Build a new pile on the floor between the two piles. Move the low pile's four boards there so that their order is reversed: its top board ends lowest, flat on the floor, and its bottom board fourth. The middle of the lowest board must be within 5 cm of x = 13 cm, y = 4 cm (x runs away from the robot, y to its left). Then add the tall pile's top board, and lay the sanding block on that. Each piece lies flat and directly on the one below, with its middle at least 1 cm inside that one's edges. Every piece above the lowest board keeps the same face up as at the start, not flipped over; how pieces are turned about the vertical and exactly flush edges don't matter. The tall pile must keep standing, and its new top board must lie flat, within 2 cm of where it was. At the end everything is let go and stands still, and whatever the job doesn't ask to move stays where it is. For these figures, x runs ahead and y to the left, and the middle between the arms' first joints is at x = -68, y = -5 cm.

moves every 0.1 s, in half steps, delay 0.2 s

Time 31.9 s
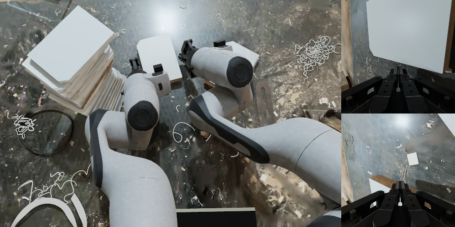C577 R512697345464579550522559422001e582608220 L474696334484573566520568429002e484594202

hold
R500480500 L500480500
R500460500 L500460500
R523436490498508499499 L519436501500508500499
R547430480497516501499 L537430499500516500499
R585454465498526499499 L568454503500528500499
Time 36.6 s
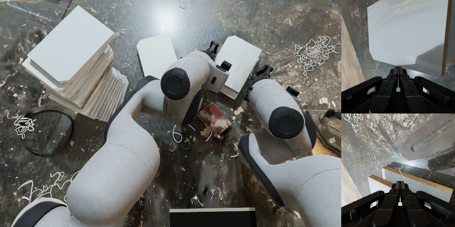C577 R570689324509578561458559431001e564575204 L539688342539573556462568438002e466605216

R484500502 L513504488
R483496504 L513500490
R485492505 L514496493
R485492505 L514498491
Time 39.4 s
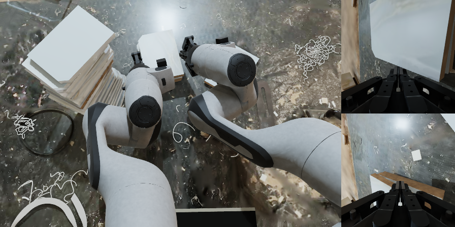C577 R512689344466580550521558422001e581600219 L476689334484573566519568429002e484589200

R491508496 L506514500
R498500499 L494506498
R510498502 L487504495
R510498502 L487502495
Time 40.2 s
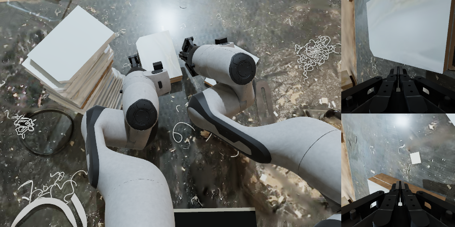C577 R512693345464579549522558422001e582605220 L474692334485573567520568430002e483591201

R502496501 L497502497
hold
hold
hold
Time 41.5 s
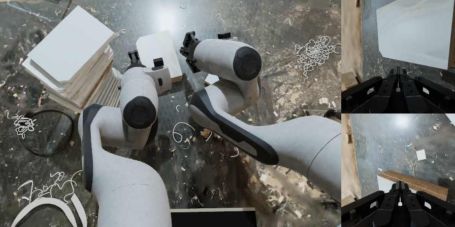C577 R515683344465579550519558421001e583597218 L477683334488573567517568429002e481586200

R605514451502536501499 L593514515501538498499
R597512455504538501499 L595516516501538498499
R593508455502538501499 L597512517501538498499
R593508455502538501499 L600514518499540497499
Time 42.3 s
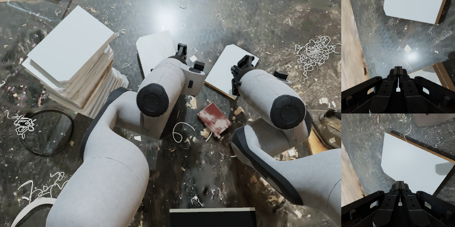C577 R556684327494579561475558422001e574572205 L516683338525573564478568430002e466588210

R555504474504526501499 L571512515499526497499
R535502482502516501499 L551510514498520499499
R517500496502508501499 L524508505500510500499
R508496501 L510506502
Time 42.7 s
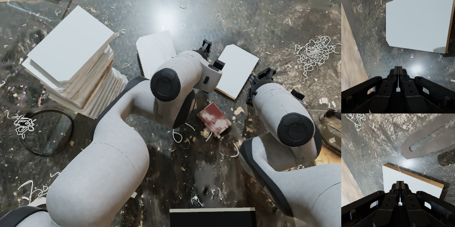C577 R570686320506579561459558430001e567570201 L533684341539573557463568437002e462598215

R495496502 L497504501
R495498502 L498506499
L501506498
L501506498
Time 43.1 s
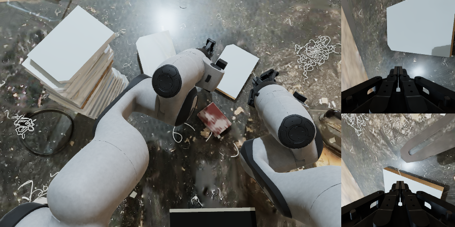C577 R572686319507579562457558431001e566569201 L535684342540573556462569438002e462600216

L501504498
hold
hold
hold
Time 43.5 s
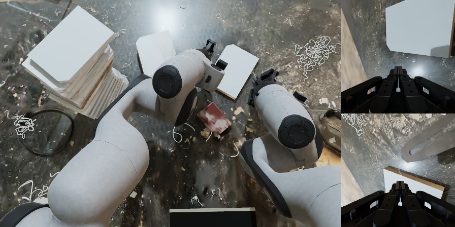C577 R572686319507578562457559431001e566570201 L536685341540573555462568438002e462601216

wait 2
R503522503 L503520503
R505542509 L509542506
R505562510 L514562508
R502562512 L514564508
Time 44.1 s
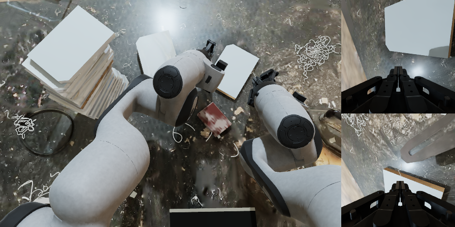C577 R572688320508578562457559431001e565571202 L536687341540573555462568438002e462603216

R496550509 L509548506
R495538507 L506538502
R490518509 L510518497
R486506509 L516506493
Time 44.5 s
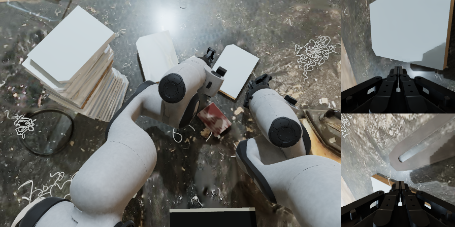C577 R572700321508578562458559431001e564580207 L538699342540573555462568437002e465614217

R483496510 L516496491
R486496509 L514494493
R486470507 L514470491
R487446506 L514448491
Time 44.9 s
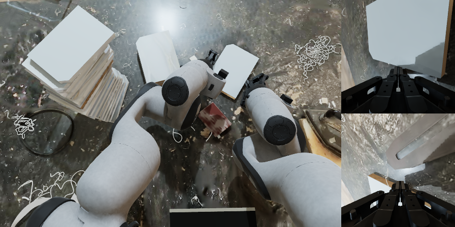C577 R571701323508578562457559431001e563582208 L539701341540573556461568438002e466615217

R484424502 L515430489
R483426500 L513432488
R485438500 L513444488
R484444502 L513450488
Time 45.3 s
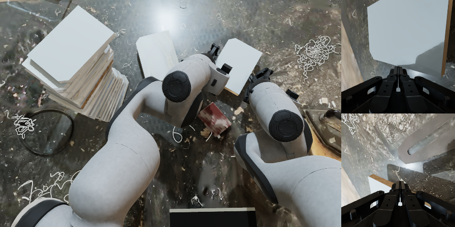C577 R571691323509578562457559431001e564576205 L540690342539573556461569438002e466607216

R485468500 L515474489
R485486500 L513492488
R484500502 L515506489
R485496505 L514502491
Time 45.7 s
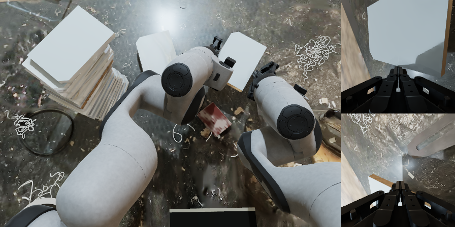C577 R571683323509578561457558431001e566569201 L539681342539573556461568438002e465600215

R485492505 L516498493
R485492505 L516498491
R485494505 L516498491
R485494505 L516498491
R485494505 L516498491
R485494505 L516498491
R485494505 L516498491
R485494505 L516498491
R485494505 L516498491
R468494509502492501499 L495498490499494497499
R453492516500484500499 L475498488499488497499
R426494524500476500499 L444498484500478500499
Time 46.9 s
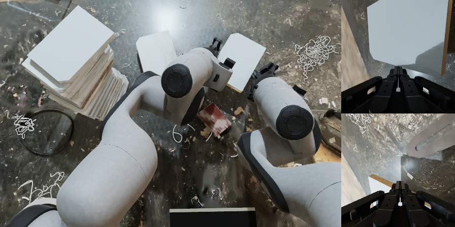C577 R571683323508579561458559431001e566570201 L539682341539573556462568437002e465599215

R417496530499470502499 L432498482498472499499
R410496531501468503499 L425496479500468500499
R410496531499468502499 L426496480501470498499
R408496531500468500499 L428498480503470499499
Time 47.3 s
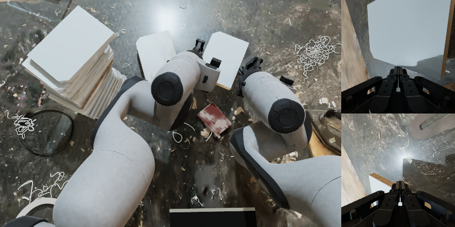C577 R560683326501579562469559425001e568571203 L526682341530574561472568432002e466593212

R402496530500468500499 L427500484501468498499
R401496532501468503499 L429498485501468498499
R404496531499466502499 L433496484500470500499
R401494532499466502499 L433496484502470501499
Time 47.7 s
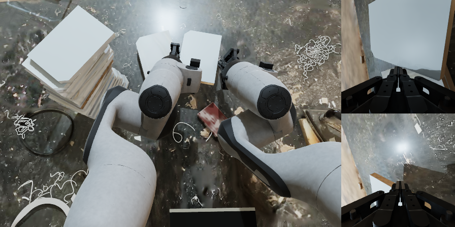C577 R544683332487579560487559420001e575575208 L508682338514573566489568427002e471586207

R399494531500468500499 L435496485502468501499
R398496531500468500499 L434500487500470500499
R398498529499468502499 L436502492500470500499
R415506525499474502499 L453512494503476499499
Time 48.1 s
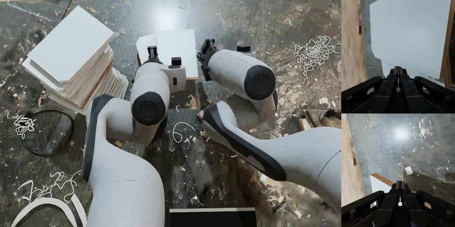C577 R524683339474579555509559420001e580586214 L488682336496574568508568427002e479584201

R431516518499480502499 L468522494503482499499
R457520507499488502499 L493528497501492498499
R474516500499494502499 L506520502
R492508499 L514512503
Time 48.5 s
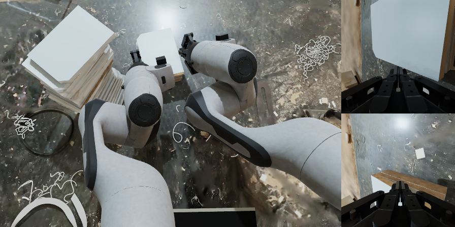C577 R511686344465579550521558422001e579598218 L476686334484574566520568429002e483587199

R494506498 L507512498
R502502501 L496506499
R510500502 L486504497
R512498503 L489502496
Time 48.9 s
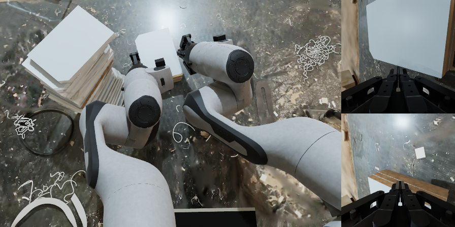C577 R511689345465579549522558422001e579601219 L476688334484573566520568429002e483588199

R506496502 L493504495
R496494499 L503504497
R496496499 L501504496
L496504499
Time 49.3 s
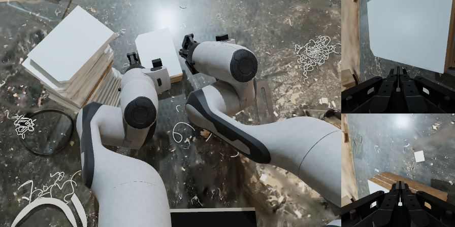C577 R512689345464579549522558422001e580601219 L474688334485573566520568430002e482588200

R502496501 L496502499
R500496500 L499502497
hold
hold
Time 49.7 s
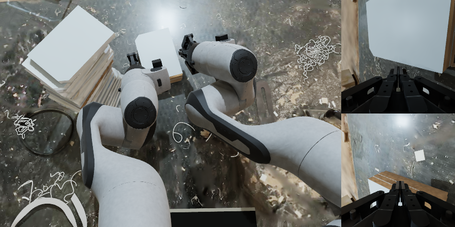C577 R512689345464579549522558422001e580601219 L474688334485573566520568429002e482588200

hold
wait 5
R500476500 L500476500
R500452500 L500452500
R506412496499498502499 L503412493
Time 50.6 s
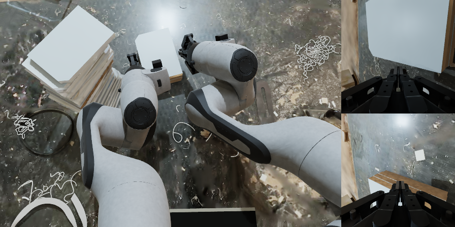C577 R512689345464579549522558422001e580601219 L474688333485573566520568429002e482588200

R510394491499496504499 L507392483500498500499
R518380488499492504499 L511378477501496498499
R519380486497490501499 L510378474
R512378492497492501499 L507376481498494499499
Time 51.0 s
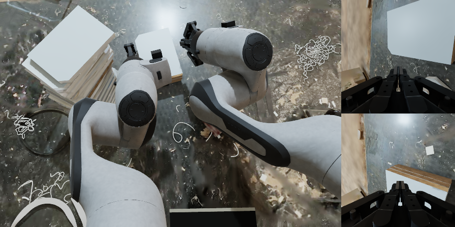C577 R513669345462579549523559423001e584590216 L476669332486573567521568430002e481576193

R508378497499494502499 L506374485498492499499
R504376500499494502499 L504372491499494502499
R504376501499494502499 L504372491499494502499
R484390485497506501499 L476388490500506500499
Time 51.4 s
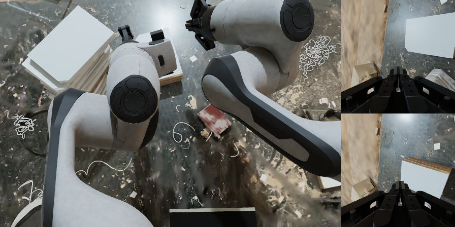C577 R516643343458578546527559424001e589577210 L477643329485573567524568431002e479564181

R461406467499518502499 L449402488500518500499
R435454446500532500499 L416448490501532498499
R430486442500540500499 L412482493500538500499
R428508444503542499499 L416506499501540498499
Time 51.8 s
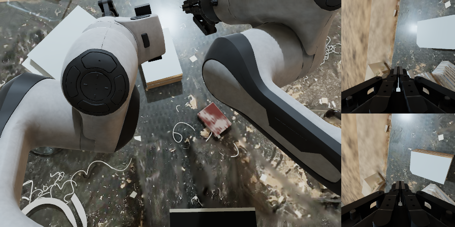C577 R512622340459578546523558422001e587569204 L473622328488573567521568430002e472554175

R425504445503540499499 L426508501501536498499
R460498469503524499499 L456502502501526498499
R458498470503524499499 L457502500499524497499
R484500492502518501499 L476502501499518497499
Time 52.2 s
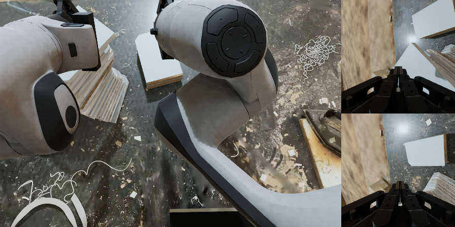C577 R495620326474579556499558418001e574560194 L454619327508573568500568427002e449546176

R445500465503524499499 L447500503499526497499
R428496454501534503499 L437500503500536500499
R415496447503542499499 L421500503500542496499
R401498446503540499499 L420498507500540496499
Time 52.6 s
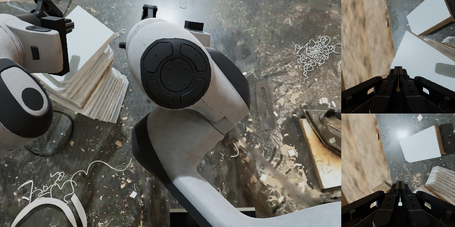C577 R486621320483578560485558420001e566559190 L445620327520573565486568428002e442546177

R411496458503540499499 L432502508499542497499
R411498465504540500499 L435504511499540497499
R408498461503538499499 L434502510499538497499
R423494472503530499499 L449500510498530499499
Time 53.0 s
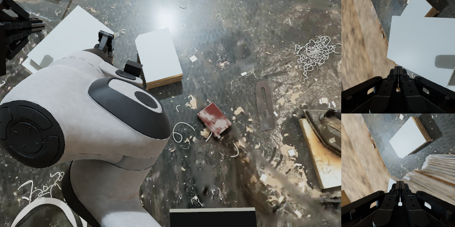C577 R467621308500578562463558427001e552563187 L429619327539573556466568435002e435548181

R444494484502522501499 L465502508498522499499
R480496503502512501499 L487504506498510499499
R493498506 L495504502
R500496504
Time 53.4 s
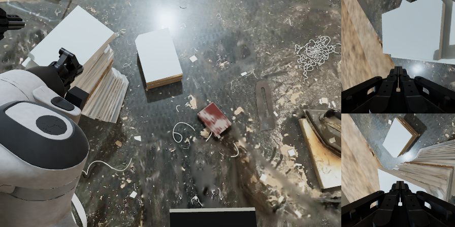C577 R453621301513578561450558436001e539574187 L419619328550573547454568443002e429553188

R499496502
hold
hold
R507510516 L508516512
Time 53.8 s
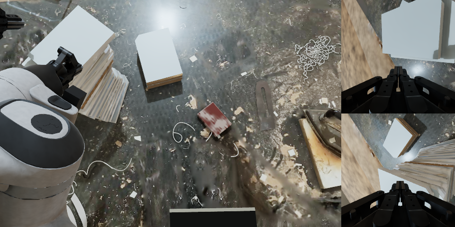C577 R453621302513578561450558436001e538575187 L419619328551573546454568443002e429553189

R515524527 L519528523
R521546540 L528546533
R520554542 L529554535
R511548528 L519550523
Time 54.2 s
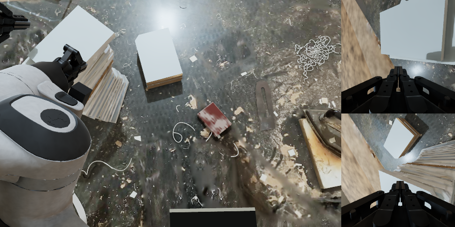C577 R455624305514578561449559437001e538577189 L422624331551573546454568442002e430555192

R501540513 L511542511
R491526505 L508524497
R488518508 L510516491
R486506514 L513506488
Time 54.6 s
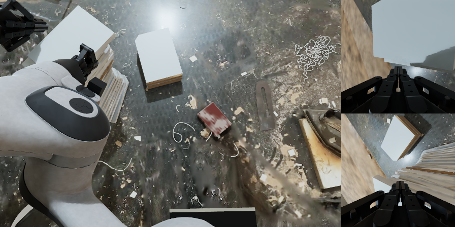C577 R457634310513578561450558436001e538580192 L425634335550573546454568442002e431559196

R486500514 L514500486
R487484510 L513484488
R486470509 L518472488
R488454508 L520460488
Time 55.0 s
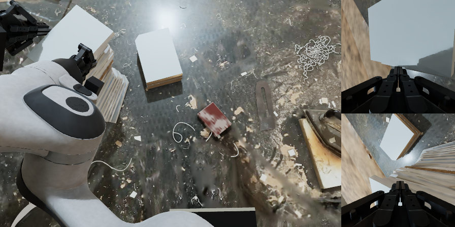C577 R456635311515578561450559436001e536585193 L426635334549573547455568442002e431558195

R487448506 L520456488497506497499
R487466506505498504499 L520474488497506497499
R487486506505498504499 L520494488496504499499
R487500506 L520508488496504499499
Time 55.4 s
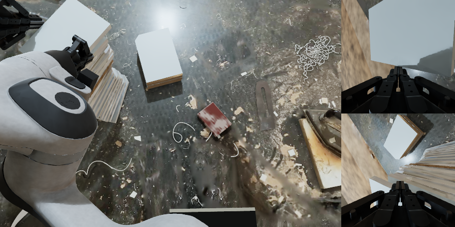C577 R456628312515578560450559437001e535587193 L426626334549572548455569443002e431556193

R489496506503496503499 L521504491497504497499
R488492508503496503499 L521500491497504497499
R489492506503496503499 L521502491497504497499
R489492506505498504499 L521502491497504497499
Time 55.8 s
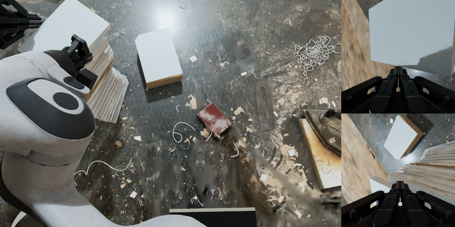C577 R455628312515578560450559437001e535587193 L426626333548573548454568443002e431556193

R487494506505498504499 L520502488497504497499
R487494506505496504499 L520502488497504497499
R489494506503496503499 L520502488497504497499
R489492506503496503499 L521500491497504497499
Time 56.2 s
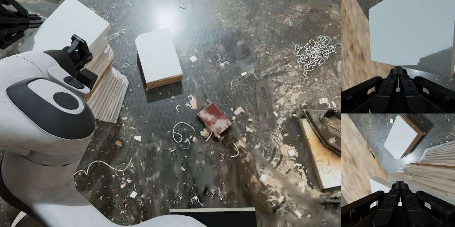C577 R455628312515578560449559437001e535587193 L426626333548573548454568443002e431556193

R489492506 L521500491497504497499
R489492506503498503499 L521500491497504497499
R489494506 L520502488497504497499
R487494506503498503499 L520502488497504497499
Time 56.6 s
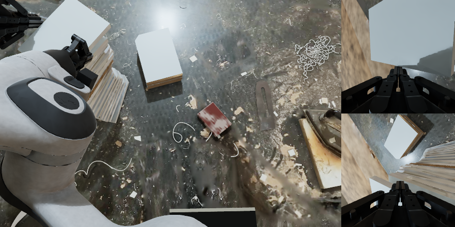C577 R456628312515578560450559436001e535587193 L426626334548573548454568443002e431556193

R487494506505496504499 L520502488497504497499
R487494506505496504499 L519502490497504497499
R489494506505496504499 L521500491497506497499
R489494506 L521500491497506497499
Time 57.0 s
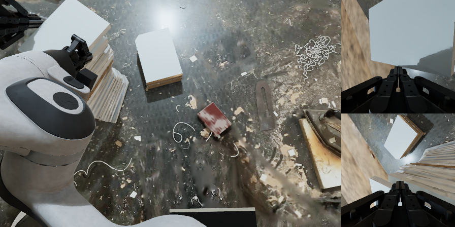C577 R455628312515578560450559436001e535587193 L425626333548573548454568443002e431556193

R507492516503490503499 L535500492497498497499
R526492526505484504499 L547500495497488497499
R556492539504474506499 L572500496498478499499
R569494542504466506499 L583500496500474500499
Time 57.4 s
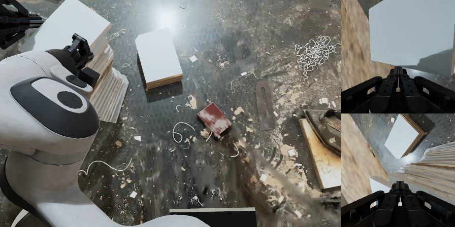C577 R457627313514578561452559435001e537583193 L427626334547573549456568441002e432555192

R571494543502462507499 L588502496500470500499
R570494541502464507499 L587502498498470499499
R566492541502464507499 L586502500497470501499
R562492539502464505499 L585500501499470502499
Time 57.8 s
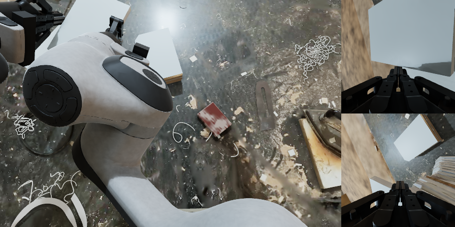C577 R475627322499578563466559426001e552569194 L440626335535573559470569434002e439552188

R562492539502464507499 L585500501499468502499
R560492539500464506499 L587500502500468500499
R558492538500464506499 L587500504497468501499
R557492540500464506499 L586500506499468502499
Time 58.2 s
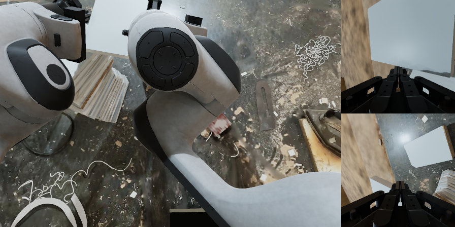C577 R492627331483578561484559421001e566566197 L455626337519573566486569429002e449553186

R551498540502464507499 L581504506499468504499
R548504541502464507499 L581510506499468502499
R527538534500468504499 L559544502499468502499
R509566525499470504499 L542572497499472502499
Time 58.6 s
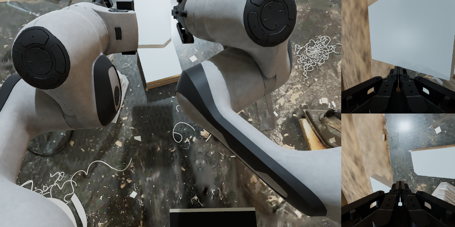C577 R506626339469577555501558419001e578567202 L469626338504573568501568427002e461556186

R485590516499474504499 L519596495499476502499
R480588512500478504499 L514594493502482501499
R479586509500482504499 L512590492503484499499
R476586508500482504499 L511590494503484499499
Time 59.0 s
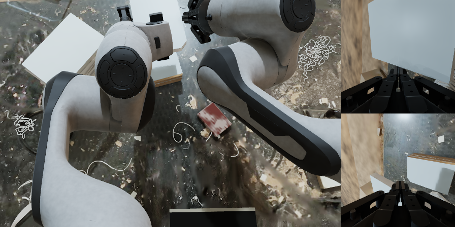C577 R513643346457578547518558420001e586580211 L477642337488574566516567428002e478567187

R479586511501480503499 L512588496503484499499
R478582513501480503499 L514586497503484499499
R474578511500482504499 L510582497503484499499
R472576511499484504499 L509578499503486499499
